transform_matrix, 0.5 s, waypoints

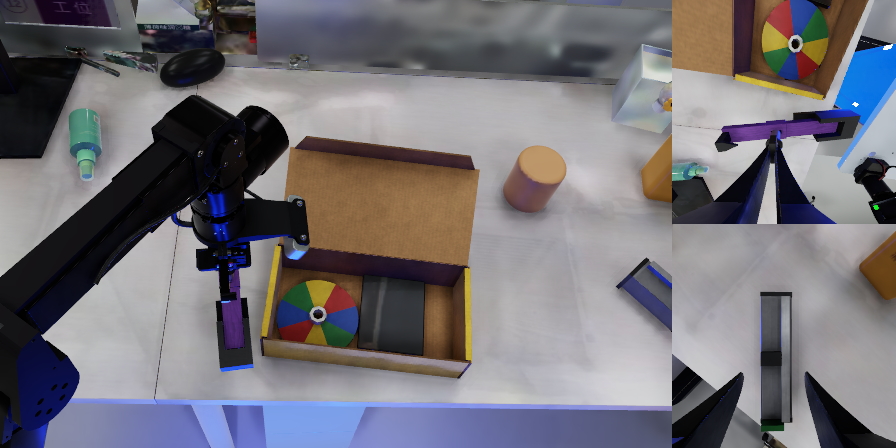R 374 -562 83, 30 29 -91, 69 -72 1, 66. L 351 104 145, -2 0 -100, -98 -19 2, 6. Camera -4 -1 857, 51 -3 -86, 6 -100 7
right matrix: 0.652 0.695 0.304 0.374 0.633 -0.719 0.286 -0.562 0.417 0.007 -0.909 0.083; gripper: 0.066
left matrix: 0.191 -0.982 -0.017 0.351 -0.982 -0.191 -0.002 0.104 -0.001 0.017 -1.000 0.145; gripper: 0.006

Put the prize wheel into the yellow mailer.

right matrix: 0.652 0.694 0.305 0.374 0.633 -0.720 0.285 -0.562 0.417 0.007 -0.909 0.083
left matrix: 0.720 -0.694 -0.001 0.333 -0.692 -0.717 -0.086 0.043 0.059 0.062 -0.996 0.152; gripper: 0.000
